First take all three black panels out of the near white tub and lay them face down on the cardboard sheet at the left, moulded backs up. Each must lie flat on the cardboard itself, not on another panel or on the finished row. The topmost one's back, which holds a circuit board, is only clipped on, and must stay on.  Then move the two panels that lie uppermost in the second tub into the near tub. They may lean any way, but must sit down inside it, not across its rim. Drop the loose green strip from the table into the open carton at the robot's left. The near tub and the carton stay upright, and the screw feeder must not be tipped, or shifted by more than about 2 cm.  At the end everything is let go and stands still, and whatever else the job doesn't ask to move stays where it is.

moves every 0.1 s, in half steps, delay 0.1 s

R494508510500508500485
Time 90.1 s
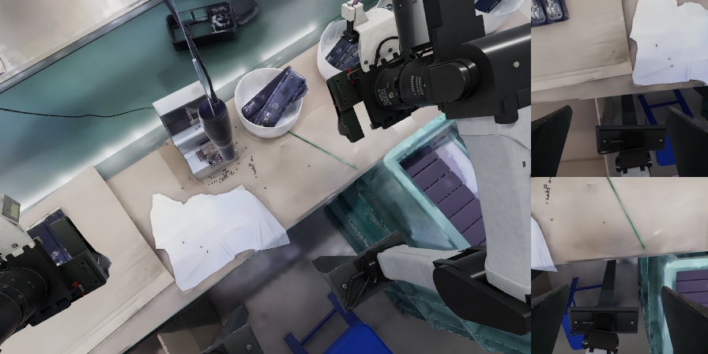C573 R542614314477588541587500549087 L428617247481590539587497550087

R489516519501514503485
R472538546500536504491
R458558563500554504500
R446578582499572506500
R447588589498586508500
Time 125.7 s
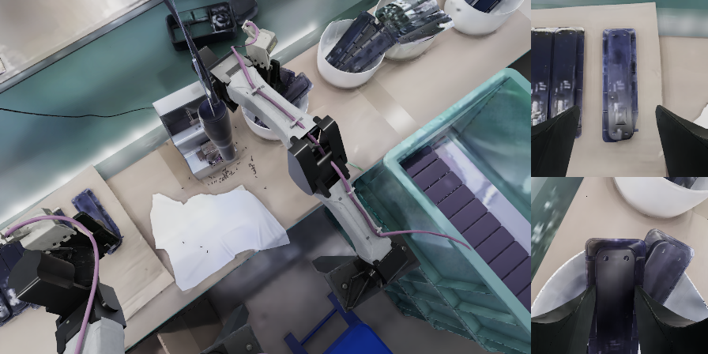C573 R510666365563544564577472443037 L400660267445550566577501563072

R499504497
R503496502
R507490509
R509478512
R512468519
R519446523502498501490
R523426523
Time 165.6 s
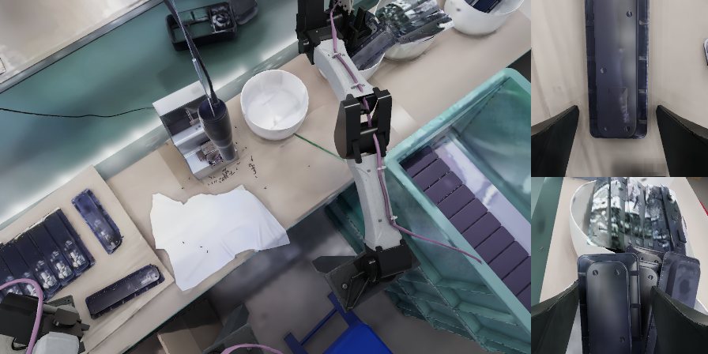C573 R567660408587512548550479416067 L383686210439573468456503590073

R498494496493498496500 L479396504507500532500
R498494496493496496500 L476360502508498545500
R498494496491496495500 L479346499506498548500
R499494495490496497500 L489372496501498540500
R499496495490496497500 L495402492498498531500
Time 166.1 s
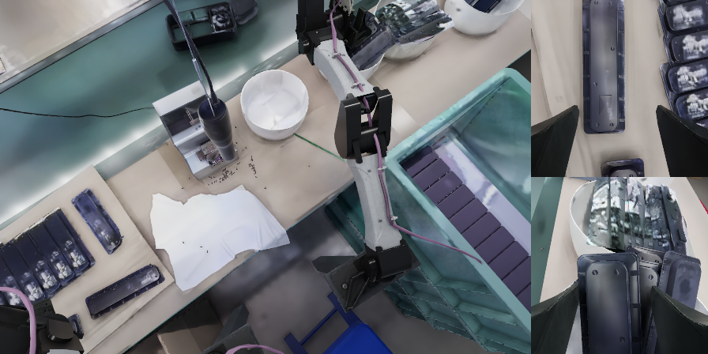C573 R567660408587512548550480416067 L379664212423559474458485590073

R498494496490496497500 L499444490494498518500
R498496496490498497500 L502466489494498510500
R498494496492498498500 L502476489494498506500
R497494498495496497500 L501476491494498506500
R495490501 L501474491493498508500
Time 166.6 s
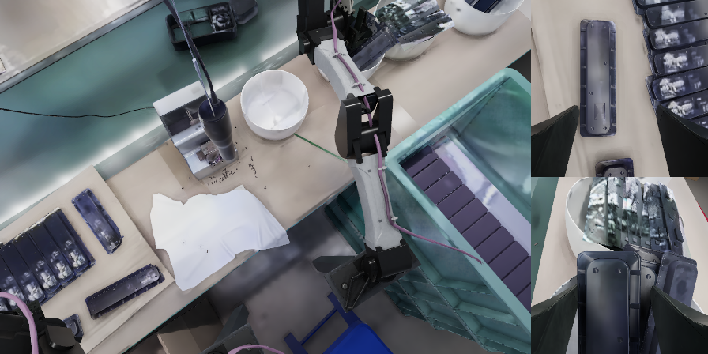C573 R568661407587512548549475417067 L379660212421555474459483589073

R493488500 L501474491493498508500
R492488502 L501478494496498507500
R493486503504498505500 L500486496
R495484504507498504500 L499494497
R495482504509498505500
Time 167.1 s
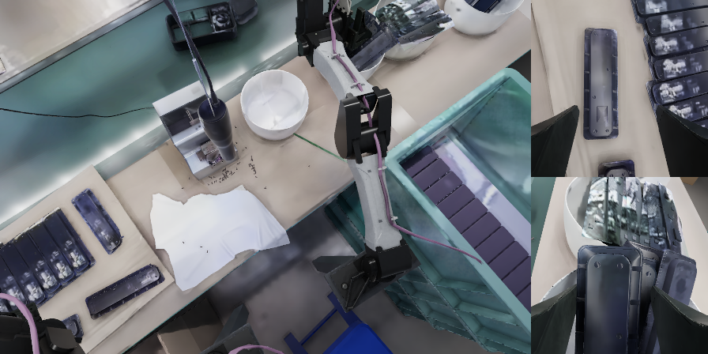C573 R567662407587512548550471418067 L379657210419552472458484589073

R497482505509500505500
R498484503507500504500
R497482505507500504500
R498484503506500501500
R498484503506500501500
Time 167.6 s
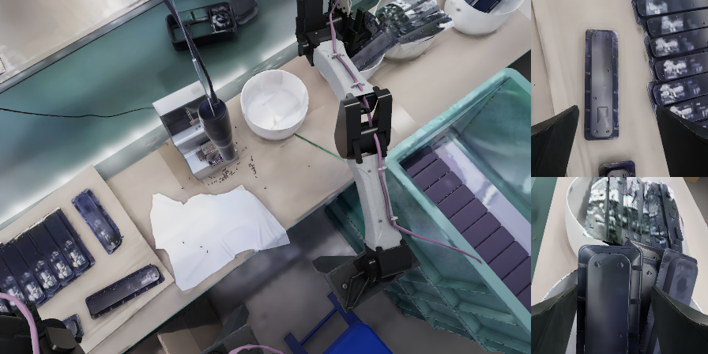C573 R567662407587513548550473418068 L379657210419552472458484589073

R498486503
R500488500
R500488500
R500488500503500499477
R500488500503500499477
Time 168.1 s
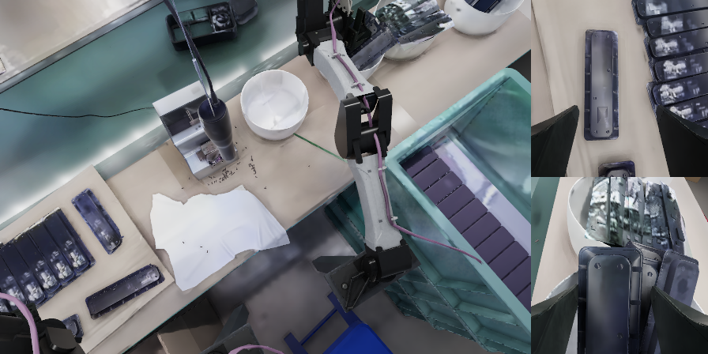C573 R567661408586513550551476417058 L379657210419552472458484589073

R500492496497500498487
R501492494497502498490
R501492494497502498490
R501492494498502499490
R500492496
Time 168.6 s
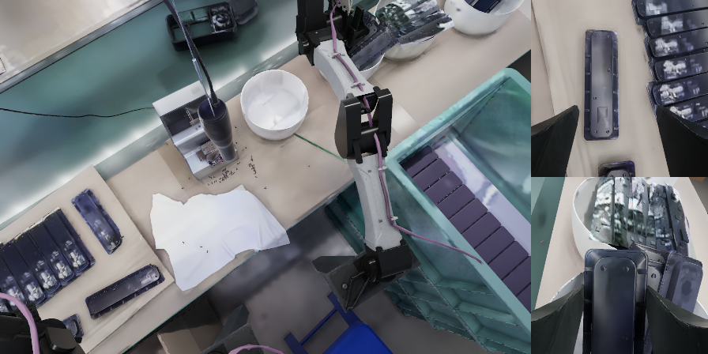C573 R567661408585513550552476418056 L379657210419552472458484589073

R502492497
R505482499
R512474500
R516460505
R519448507
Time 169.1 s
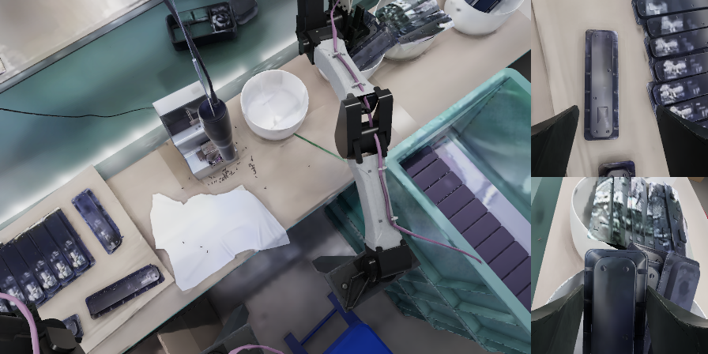C573 R567661408586514550552473419056 L379657210419552472458484589073

R523428509505502499490
R522424506
R520414502
R515410502504498498490
R504416498507496497490
